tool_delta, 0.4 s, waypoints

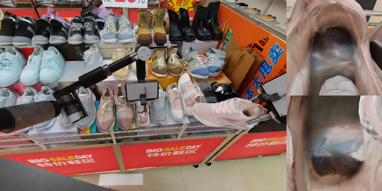R 408 410 305, -50 86 10, 19 0 98, 74. L 14 562 408, 6 91 -42, -99 0 -15, 67. Base. Head 13 47. Camera 638, 2 73 68, 100 -3 0

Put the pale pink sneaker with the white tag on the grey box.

R500500500500500500460 L578511377507499483458 B500500500 E499500
